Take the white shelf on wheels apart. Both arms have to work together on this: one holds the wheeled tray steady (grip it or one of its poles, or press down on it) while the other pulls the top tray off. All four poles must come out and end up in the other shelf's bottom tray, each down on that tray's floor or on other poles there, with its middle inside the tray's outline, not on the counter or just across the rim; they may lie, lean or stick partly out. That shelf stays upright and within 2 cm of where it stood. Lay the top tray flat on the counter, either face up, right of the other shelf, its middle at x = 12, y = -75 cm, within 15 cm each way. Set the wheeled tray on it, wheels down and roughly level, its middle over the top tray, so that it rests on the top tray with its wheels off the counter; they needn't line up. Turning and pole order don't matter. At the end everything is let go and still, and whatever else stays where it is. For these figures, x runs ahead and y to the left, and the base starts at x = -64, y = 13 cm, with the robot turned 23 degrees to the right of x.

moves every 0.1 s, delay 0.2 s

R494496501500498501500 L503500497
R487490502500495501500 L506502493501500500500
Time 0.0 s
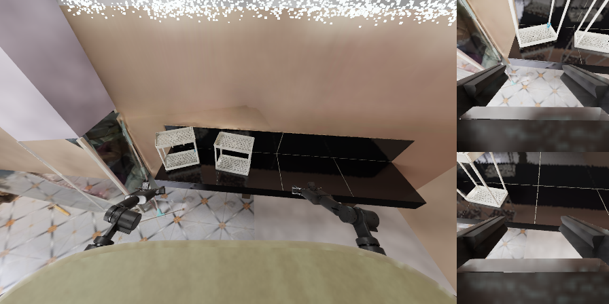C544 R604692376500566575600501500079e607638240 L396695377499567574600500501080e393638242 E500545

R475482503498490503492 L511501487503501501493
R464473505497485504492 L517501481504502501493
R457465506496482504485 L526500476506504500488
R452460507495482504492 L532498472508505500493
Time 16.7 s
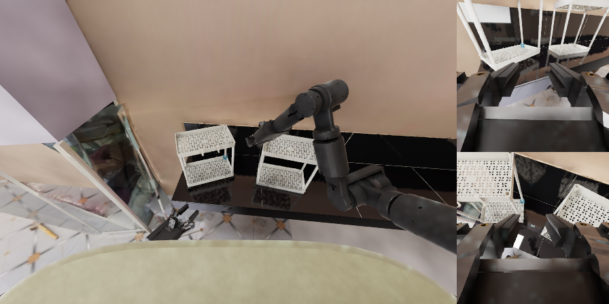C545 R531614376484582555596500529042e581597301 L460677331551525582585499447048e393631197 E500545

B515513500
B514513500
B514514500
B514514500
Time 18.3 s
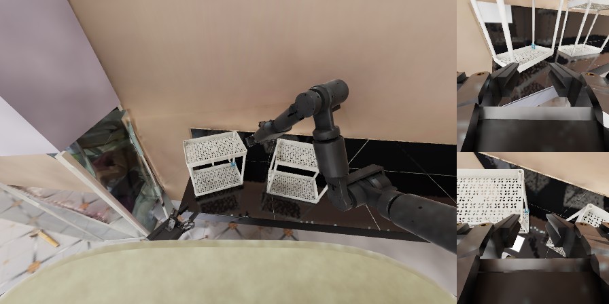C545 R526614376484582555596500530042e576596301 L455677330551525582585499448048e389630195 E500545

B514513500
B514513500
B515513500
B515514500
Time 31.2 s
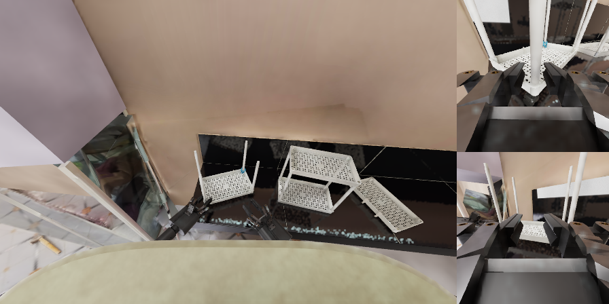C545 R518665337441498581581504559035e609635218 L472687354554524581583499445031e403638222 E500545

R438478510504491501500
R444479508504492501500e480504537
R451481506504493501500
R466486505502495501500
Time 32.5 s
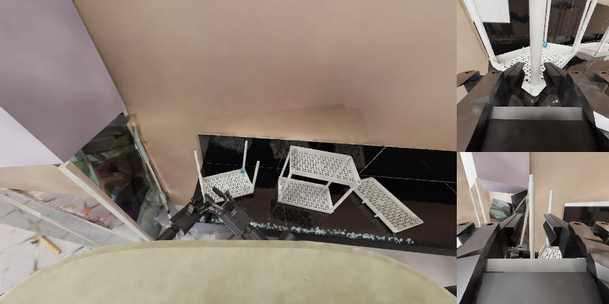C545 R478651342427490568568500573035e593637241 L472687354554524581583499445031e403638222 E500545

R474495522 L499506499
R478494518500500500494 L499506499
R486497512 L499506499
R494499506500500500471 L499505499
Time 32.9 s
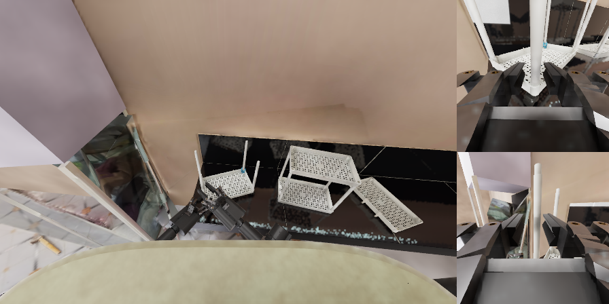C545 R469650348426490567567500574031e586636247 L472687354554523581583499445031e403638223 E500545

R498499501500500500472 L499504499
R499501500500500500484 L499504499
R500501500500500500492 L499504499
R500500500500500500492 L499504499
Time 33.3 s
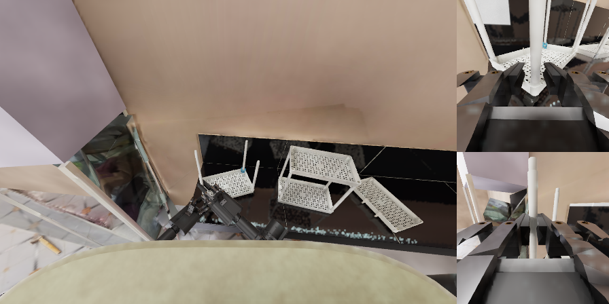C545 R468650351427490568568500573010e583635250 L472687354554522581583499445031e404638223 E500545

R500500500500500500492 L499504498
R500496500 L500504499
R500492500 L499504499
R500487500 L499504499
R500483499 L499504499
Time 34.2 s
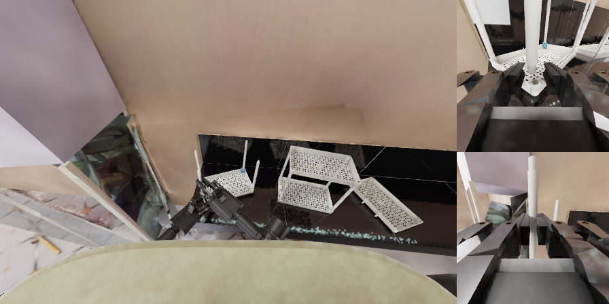C545 R467640351427490567568499573010e586636250 L472687354554522581583499445031e404638223 E500545

R500493500 L500497500
hold
hold
hold
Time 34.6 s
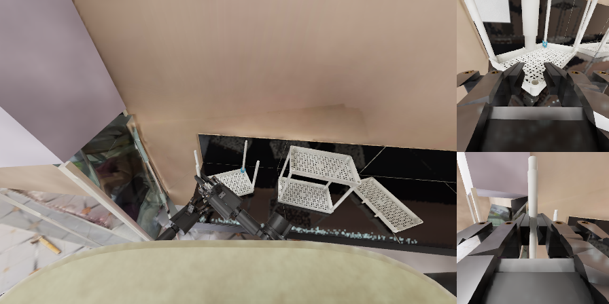C545 R467634351427490567568499573010e588636251 L472687354554524581584499445031e403638222 E500545

R508500500501499499492
R515500500503499497492
R530502498505498493492
R544504496506497489492
R556513493506496486492
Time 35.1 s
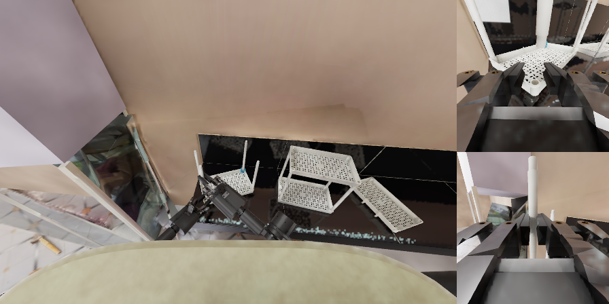C545 R471634350425490566567495574010e595635253 L472687354554524581584499445031e403638222 E500545

R562518490505495484492
R562526488503494483492
R560529488502495483492
R560531489502495481492
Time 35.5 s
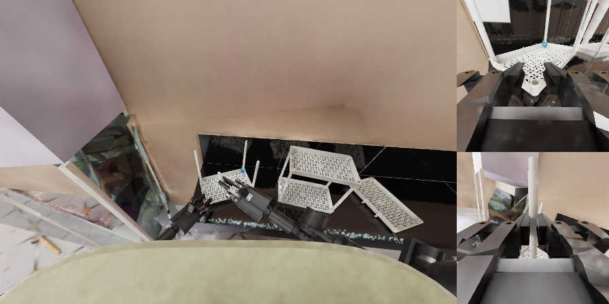C545 R491638347421499561560478577010e621630258 L472687354554524581584499445031e403638222 E500545

R560532490502496481492
R561529494503496480492
R561528496504496480492
R564525502506497479492
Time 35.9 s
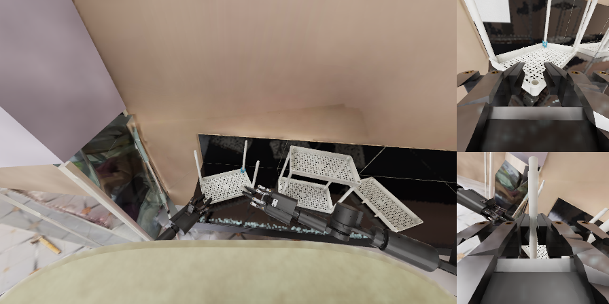C545 R519652341419522555544460581010e650609265 L472687354554524581583499445031e403638222 E500545

R564525504506497479492
R563523508506498479492
R563522511507499479492
R562523515506500480492
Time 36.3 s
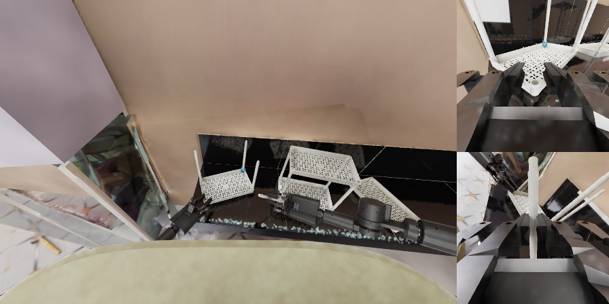C545 R545662341426542553525444579010e663589268 L472687354554524581583499445031e403638222 E500545

R560523517505501480492
R558523522505503481492
R557524525504505482492
R553526528502507483492
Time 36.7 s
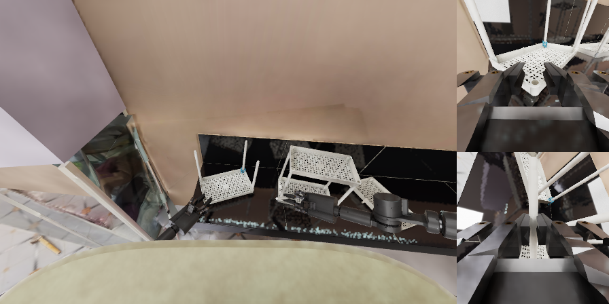C545 R572673348442557558506433574009e667575271 L472687354554524581583499445031e403638222 E500545

R548526531501507485492e492502514
R529525533501506489492e487512517
R514525534500508494492
R503522529501505496492
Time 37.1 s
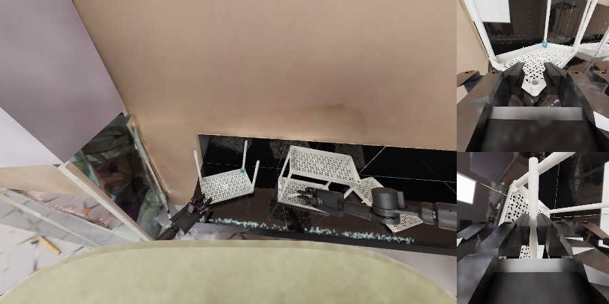C545 R594684360464568564496430571010e664573276 L472687354554524581583499445031e403638222 E500545

R497521523500503497492
R498518516
R498513511
R499506505500500500517
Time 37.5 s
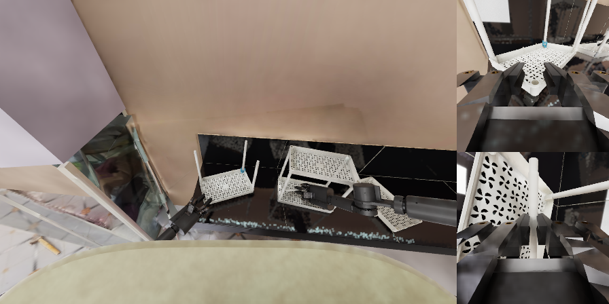C545 R596693371472569567497430571010e657579284 L472687354554524581584499445031e403638222 E500545

R500502501500500500517
R500500500500500500515
R500500500500500500505
hold
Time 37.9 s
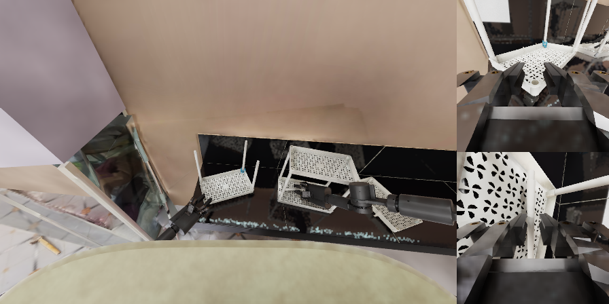C545 R597696373473569567497430571020e655581286 L472687354554524581583499445031e403638222 E500545

hold
hold
hold
hold
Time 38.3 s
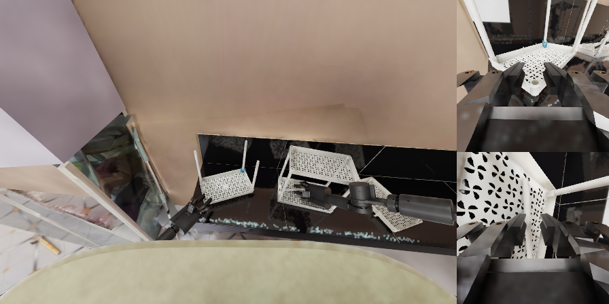C545 R597696373473569567497430572024e655581286 L472687354554524581583499445031e403638222 E500545

R498496496 L500495500499499501500
R496490491 L501488501498499502500
R491481482501499503500 L497487508496499502489
R486473474501498505500 L493486516495499502489
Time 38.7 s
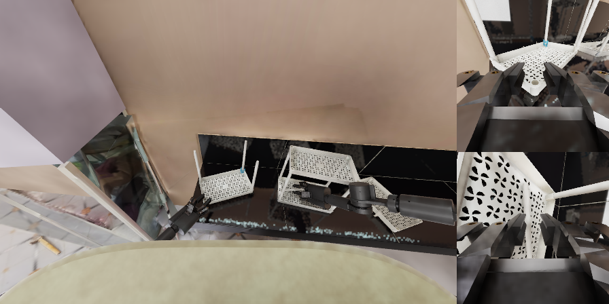C545 R595694372472569567497430571024e656580285 L471686354552527581584500446031e402638222 E500545

R477477462500497507506 L486493533495498504481
R468482452499496510506 L481498547494497505491
R457487455498495513507 L482499545494498504490
R449488464498496515500 L484501539496498503500
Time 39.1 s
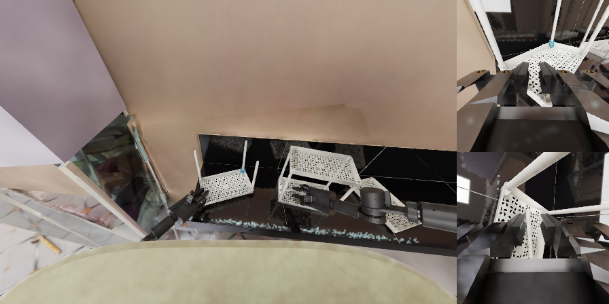C545 R586684359463566566501429571026e662578277 L467682364549535580585500448012e396639230 E500545

R442486480497498517505 L491509523498499502493
R438485492497500518500 L497514509
R437483503497501518505e482534502 L499514501
R436482507496502518500 L499511499
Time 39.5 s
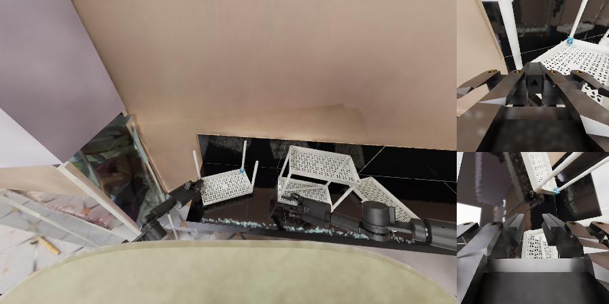C545 R564678346446558561514434574030e663586271 L462685377546542579586501450000e392639245 E500545

R436480512495503518505 L499506499
R437481514494503517500
R439480517494503516500
R440479519494503516500
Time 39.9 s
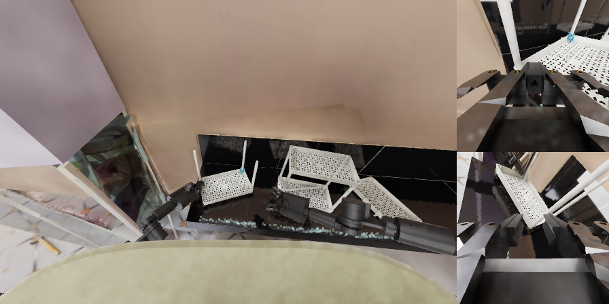C545 R537670350434545560532445577034e653599275 L462687377546541579586501449000e393639245 E500545

R441478521493504516500
R441477521492504515500
R441477522492504515500
R441476523493504514500e450518512
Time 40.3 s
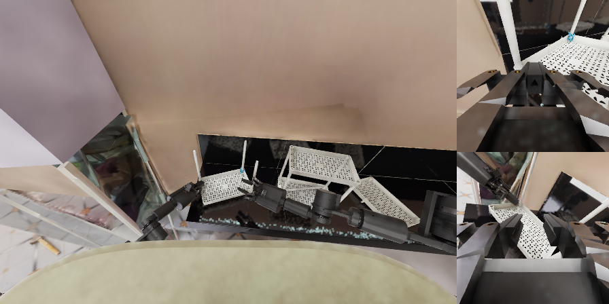C545 R511661359428535560548463579034e636608282 L462687377546541579586501449000e393639245 E500545

R441476523492504514500
R442476523490505514500
R448480521492504512500
R452482519493503510500
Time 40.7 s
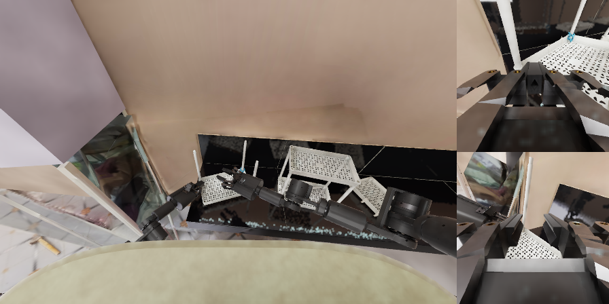C545 R486652369426527561559484579034e616614288 L462687377546541579586501449000e393639245 E500545

R467490514495502506500
R479494509498501503500
R490496503
R498500501
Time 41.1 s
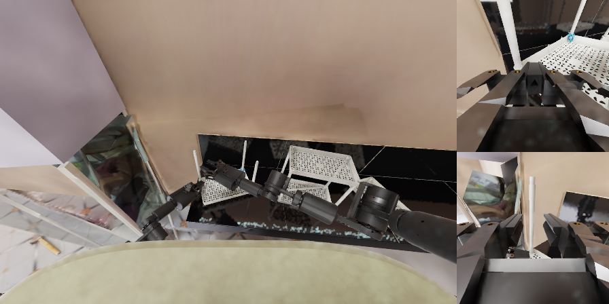C545 R469645376425524562564498577034e599614293 L462687377546541579586501449000e393639245 E500545

hold
hold
R494502505 L500502499
R488503509 L500503499
R478505515500500500496 L500505498
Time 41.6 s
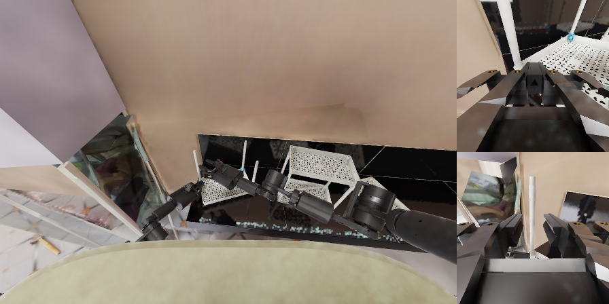C545 R468646378426524563564499577034e595613293 L462687377546540579586501449000e393639245 E500545

R471506521 L499506497
R474504517500500501495 L498506498
R482502511 L498506498
R491501505500500500471 L499505498
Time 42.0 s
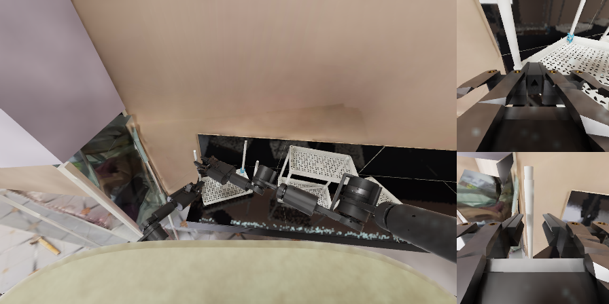C545 R459648385426523563565499576031e584608297 L462687377547539579586501449000e394639244 E500545

R498500501500500500471 L499504498
R500500500500500500483 L499504499
R500501500500500500492 L499504499
R500501500500500500492 L499504498
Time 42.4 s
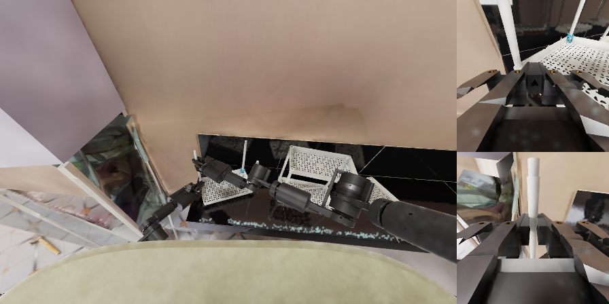C545 R456648387426523563565500576010e578605298 L463687377547539579586501449000e394639244 E500545

R500501500500500500492 L499504498
R500496500 L499504499
R500492500 L499504499
R500488501 L499504499
R500484500 L498504499
R500477500 L498504499
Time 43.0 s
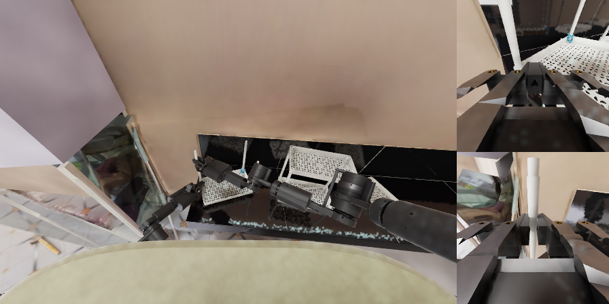C545 R457648387426525563565500576010e579605298 L463687377547539579586501449000e394639244 E500545

R499472501 L498504499
R500480501 L500499500
R500487500 L501494502
R501494501 L500497502
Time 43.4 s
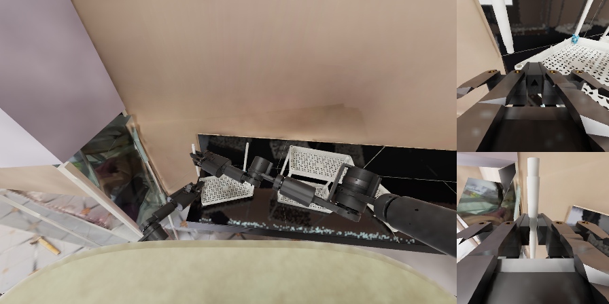C545 R456636387426523563564499576010e582603301 L463687377547539579586501449000e394639244 E500545

hold
hold
hold
hold
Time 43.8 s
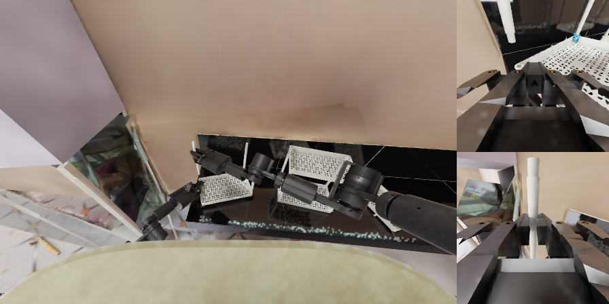C545 R456634387426523563565499576010e583601302 L462687377546541579586501449000e393639245 E500545

hold
R503501500500501496492
R505501499501501493492
R513502496502502487492
R521506494502504480492
R530510485501506477492
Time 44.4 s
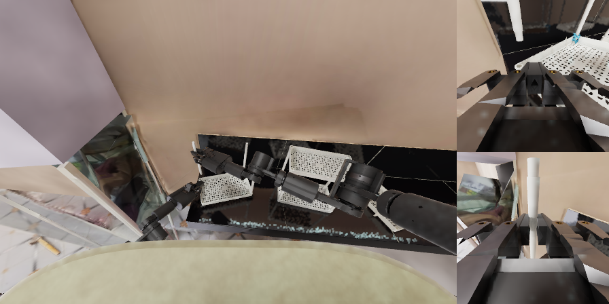C545 R458634387429528564566494575010e584600303 L462687377546541579586501449000e393639245 E500545

R536514477500508476492
R543520471499510476492
R547524466497510477492
R551527467497509479492e497510494
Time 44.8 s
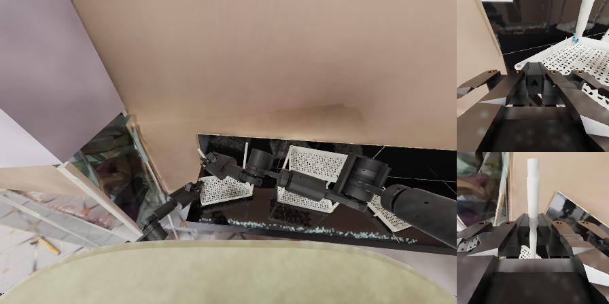C545 R472640379449550570567472568010e586597305 L462687377546541579586501449000e393639245 E500545

R552526467498507482492e502515492
R554528470499506484492
R556527475500504484492
R556526478500502485492
